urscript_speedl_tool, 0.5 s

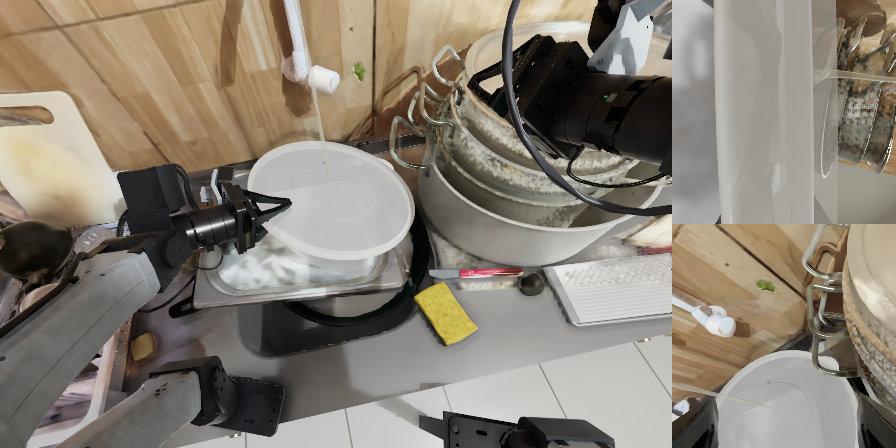R 166 234 299, -36 44 82, 77 64 -1, 69. L -125 407 282, 79 36 49, 28 -93 22, 12. Camera 716, -7 86 51, 100 9 0

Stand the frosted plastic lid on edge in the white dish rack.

speedl(in_tool([0.000, 0.000, 0.000, 0.00, 0.00, 0.00]), a=5) # right
rq_move(72) # right
speedl(in_tool([0.001, 0.000, 0.001, 0.01, 0.00, 0.00]), a=5) # left
rq_move(255) # left
